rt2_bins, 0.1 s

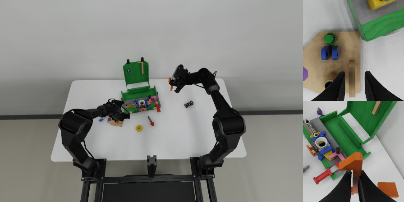R 412 -137 269, 37 60 -71, 90 -42 11, 7. L 293 180 47, 18 -4 -98, -16 -99 1, 21. Camera -126 -9 991, 50 -1 -87, -2 -100 1

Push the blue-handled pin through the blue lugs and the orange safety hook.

0 128 128 128 128 128 128 255 128 128 126 128 128 128 203
